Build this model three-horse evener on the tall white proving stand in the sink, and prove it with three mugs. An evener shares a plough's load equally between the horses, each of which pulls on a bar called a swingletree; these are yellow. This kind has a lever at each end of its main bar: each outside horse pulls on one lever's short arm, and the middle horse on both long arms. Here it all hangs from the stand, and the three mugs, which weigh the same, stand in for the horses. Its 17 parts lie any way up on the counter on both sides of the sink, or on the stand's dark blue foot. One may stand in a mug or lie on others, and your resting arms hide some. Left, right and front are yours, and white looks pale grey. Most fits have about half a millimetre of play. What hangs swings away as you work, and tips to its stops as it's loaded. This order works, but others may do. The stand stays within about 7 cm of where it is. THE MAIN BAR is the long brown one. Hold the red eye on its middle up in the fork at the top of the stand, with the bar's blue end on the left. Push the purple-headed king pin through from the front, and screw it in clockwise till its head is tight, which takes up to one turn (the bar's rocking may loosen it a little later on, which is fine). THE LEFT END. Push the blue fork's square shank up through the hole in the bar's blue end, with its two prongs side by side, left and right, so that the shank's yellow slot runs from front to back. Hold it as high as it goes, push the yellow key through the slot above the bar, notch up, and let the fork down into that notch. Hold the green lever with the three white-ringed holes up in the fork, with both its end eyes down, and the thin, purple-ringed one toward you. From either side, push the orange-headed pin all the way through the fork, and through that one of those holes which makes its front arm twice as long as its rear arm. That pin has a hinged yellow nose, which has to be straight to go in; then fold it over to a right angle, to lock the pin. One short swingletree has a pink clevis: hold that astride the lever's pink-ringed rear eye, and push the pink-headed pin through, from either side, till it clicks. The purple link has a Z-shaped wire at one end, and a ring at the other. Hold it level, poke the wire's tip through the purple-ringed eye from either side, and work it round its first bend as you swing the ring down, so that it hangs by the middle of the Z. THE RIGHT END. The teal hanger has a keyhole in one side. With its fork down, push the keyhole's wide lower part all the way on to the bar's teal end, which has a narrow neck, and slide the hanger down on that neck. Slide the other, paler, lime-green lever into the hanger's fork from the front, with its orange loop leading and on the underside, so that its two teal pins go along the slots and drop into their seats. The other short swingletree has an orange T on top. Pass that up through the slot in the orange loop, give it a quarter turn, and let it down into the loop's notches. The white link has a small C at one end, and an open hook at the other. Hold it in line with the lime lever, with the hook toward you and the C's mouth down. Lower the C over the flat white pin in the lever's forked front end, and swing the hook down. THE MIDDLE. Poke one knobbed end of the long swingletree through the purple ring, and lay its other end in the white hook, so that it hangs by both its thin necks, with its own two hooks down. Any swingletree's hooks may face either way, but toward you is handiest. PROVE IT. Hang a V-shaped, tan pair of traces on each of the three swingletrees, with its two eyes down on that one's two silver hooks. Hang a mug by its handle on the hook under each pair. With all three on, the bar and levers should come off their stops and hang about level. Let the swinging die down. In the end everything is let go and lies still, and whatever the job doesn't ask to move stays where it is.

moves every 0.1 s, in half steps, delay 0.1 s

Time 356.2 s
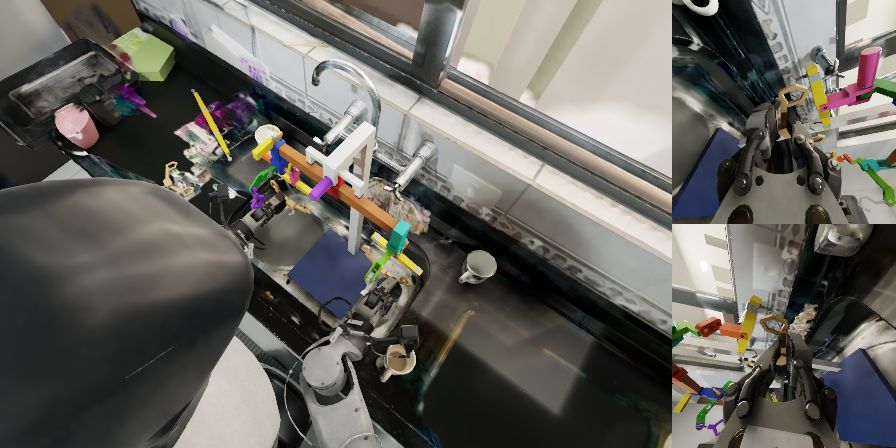C564 R533706314560498580521597487007e518702192 L466706373566494575523407473007e350691296

hold
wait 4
R507500507 L506500508498498501494
R513500515502502499494 L512502516500496503494
R517498517 L513500515
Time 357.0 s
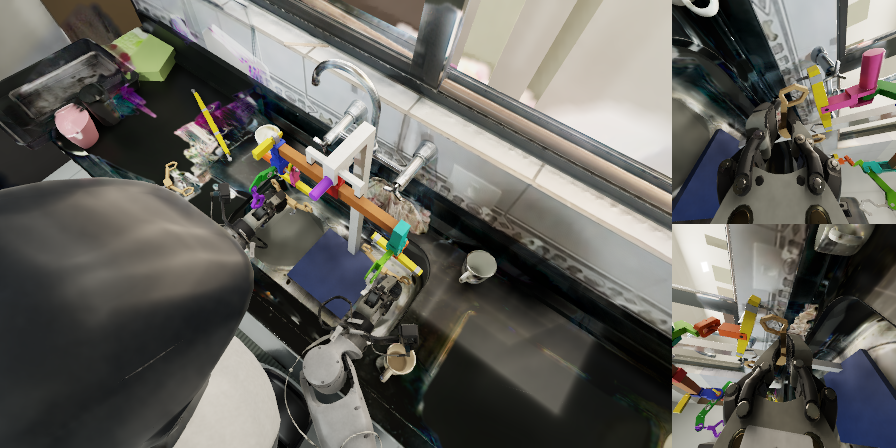C564 R534707315560497580521597487007e518703193 L467707374565495576524407473007e351692297

R515498517 L511500512
R513498515 L510500510
R513500515 L510502510
R507506510 L509502509
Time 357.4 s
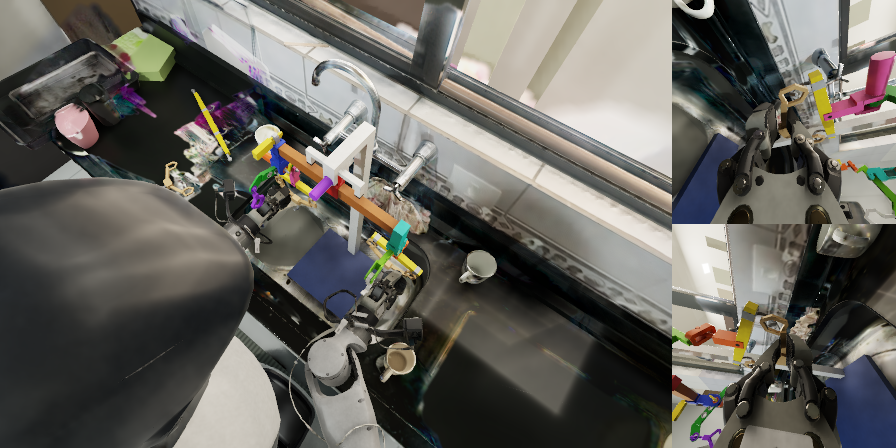C564 R537706318560497580521597488007e518703196 L469706377564495576524407473007e354693298

R501512504 L509502509
R496514501 L506506505
R496514501 L503510500
R497512500 L500512497
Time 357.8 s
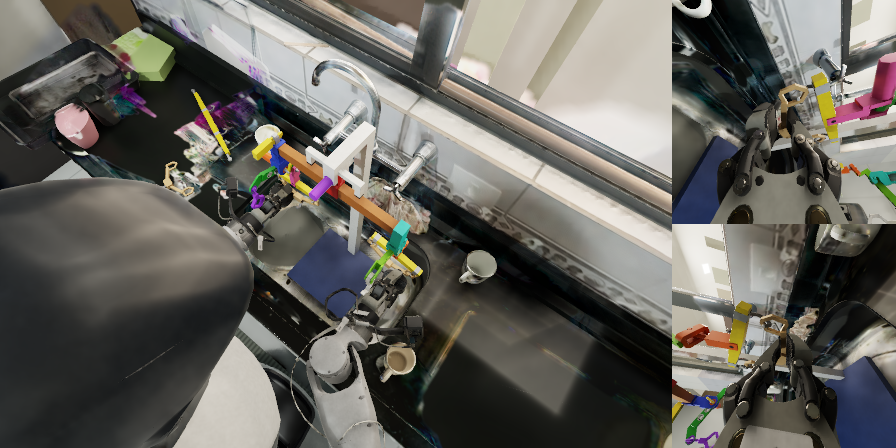C564 R537708319561496580521597488007e518703197 L470707378564495576524407473007e355694299

R497508500 L499512498
R499504498 L499512498
L499512498
L500508497
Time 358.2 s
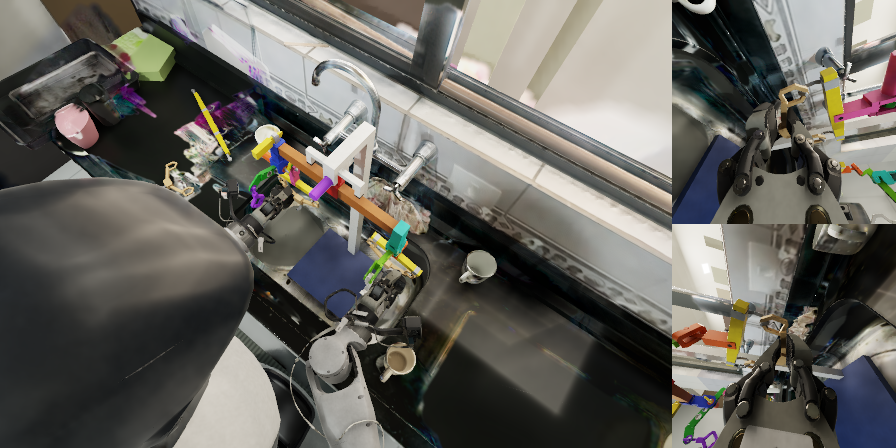C564 R537709319561496580521597488007e518704197 L470709378565494576524407473007e356694299

L499506498
L499504498
L499504498
L499504498
L499506498
L500504500
L500504500
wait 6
R500502500500500500514 L500502500500500500514
hold
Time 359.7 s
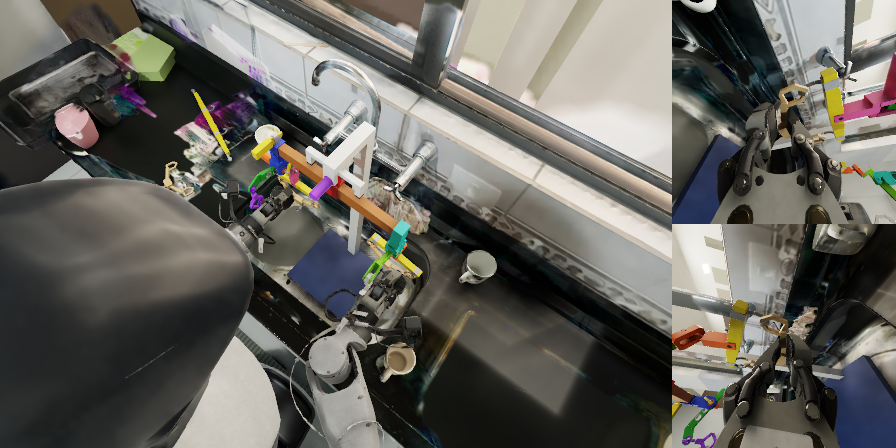C564 R537709319561496579521597488008e518704197 L470709378565495576524407473008e356694299

hold
R498494501502500499492 L500492500502500499492
R500492503502500499490 L500492500502500499490
R500494503503500500493 L500492500502500499494
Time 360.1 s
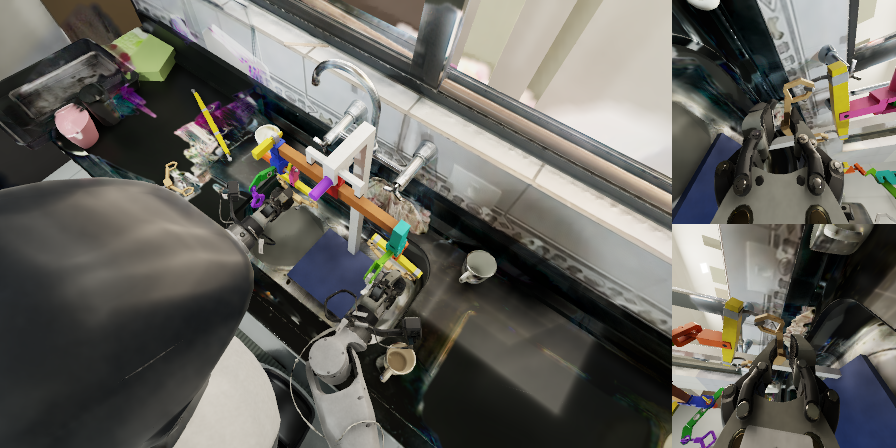C564 R537710319561497580521597488014e518704197 L470710378565495576525407473014e356694299

L498496501
hold
hold
R500498500500500500508 L500498500500500500508
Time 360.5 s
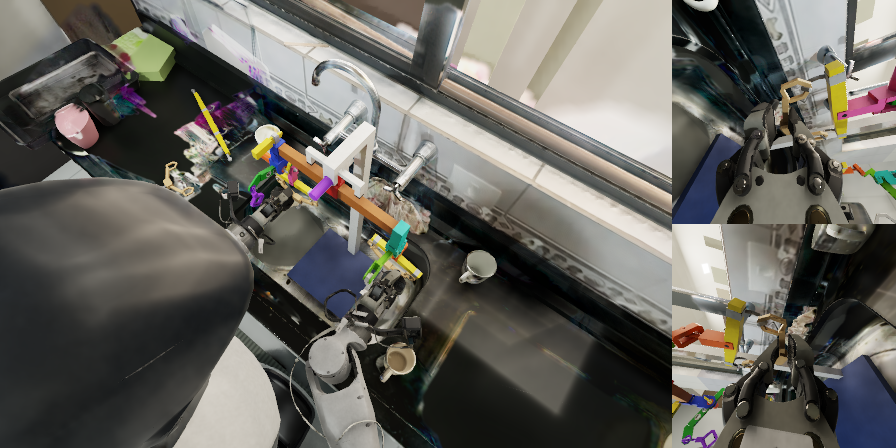C564 R537710319561496580521597488011e518704197 L470710378565495576525407473012e356694299

R500498500500500500508 L500498500500500500508
R500498500500500500506 L500500500500500500506
hold
hold
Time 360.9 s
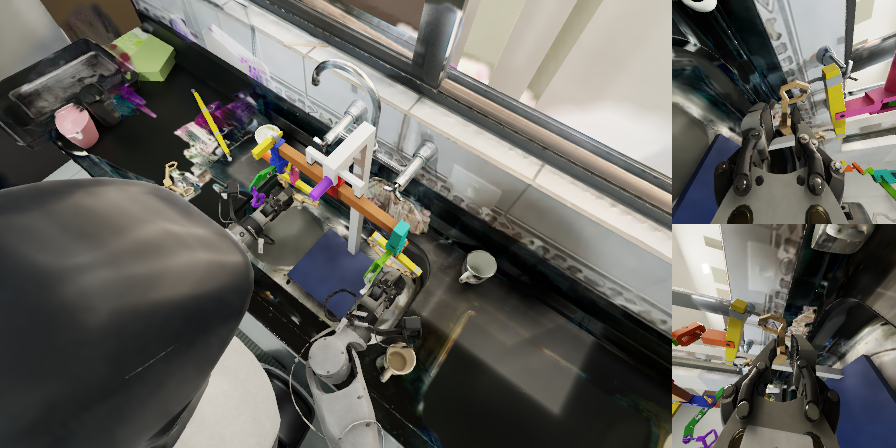C564 R536710319560496580521597488018e518704197 L470710378565495576524407473019e356694299

hold
hold
hold
hold
